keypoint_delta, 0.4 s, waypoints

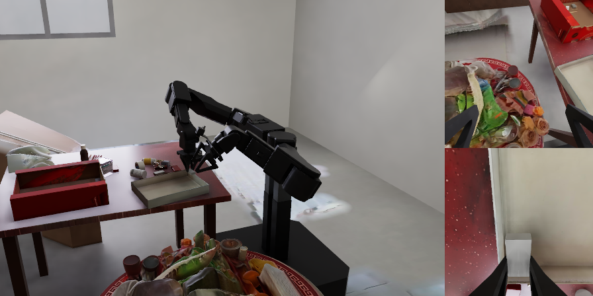R -152 717 1674, -1 100 -1, -84 -2 -55, 23. L -94 547 1322, -78 61 -15, -19 0 98, 99. Base. Camera 803, 0 34 94, 100 0 0

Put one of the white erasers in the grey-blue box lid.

R501526483485499488523500514 L500500500501500496499500504 B500500500
